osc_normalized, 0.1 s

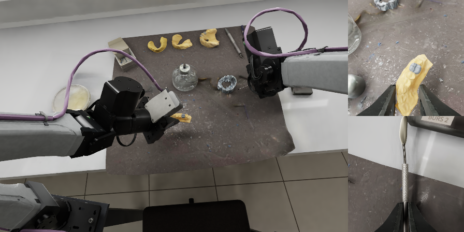R 458 -186 26, 55 -25 -80, -79 -49 -38, 5. L 275 70 63, 44 -62 -65, -82 -57 0, 23. Camera 53 -2 566, 41 12 -90, 15 -99 -7

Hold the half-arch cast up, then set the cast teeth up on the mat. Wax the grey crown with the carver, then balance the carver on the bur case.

[0.011, 0.013, 0.002, 0.000, 0.000, 0.000, 1.00, 0.000, 0.000, 0.000, 0.000, 0.000, 0.000, 1.00]
